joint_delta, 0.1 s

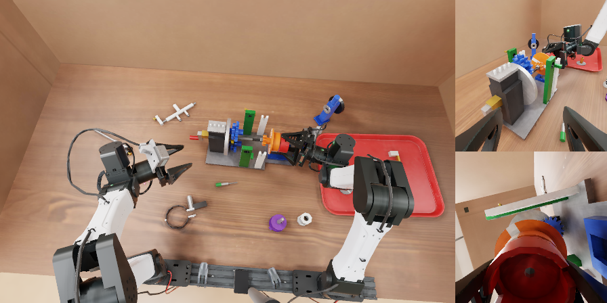R joints -3 127 51 63 -74 92, 420 -111 91, 32 95 -6, -26 2 -97, 63. L joints 20 79 32 7 76 39, 308 191 181, 51 -85 -14, -86 -51 1, 60. Camera 36 57 868, 40 1 -92, 7 -100 2

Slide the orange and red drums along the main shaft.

R492495500490487488485 L500500500500500500501
